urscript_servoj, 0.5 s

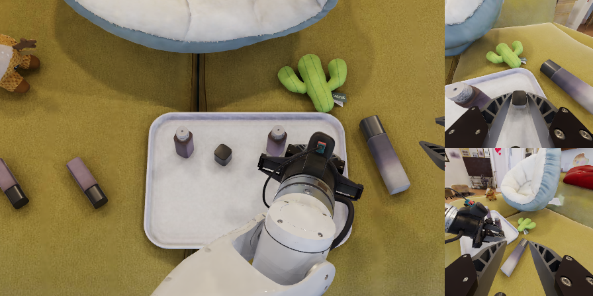R joints -83 -34 86 -57 33 -7 69, 484 -392 135, 61 66 -44, 74 -67 2, 43. L joints 60 -112 -33 -44 -36 22 36, 523 -246 20, 71 -28 -64, -38 -92 -1, 27. Camera 117 -82 895, 44 -2 -90, -5 -100 0
servoj([-1.4436, -0.5861, 1.4990, -0.9924, 0.5800, -0.1172, 1.2081]) # right
rq_move(129) # right
servoj([1.0521, -1.9532, -0.5712, -0.7733, -0.6369, 0.3878, 0.6321]) # left
rq_move(178) # left

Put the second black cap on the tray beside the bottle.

servoj([-1.4089, -0.5755, 1.4977, -0.9394, 0.5805, -0.1310, 1.2503]) # right
rq_move(126) # right
servoj([1.0176, -1.9498, -0.5123, -0.7425, -0.7098, 0.3550, 0.6438]) # left
rq_move(223) # left
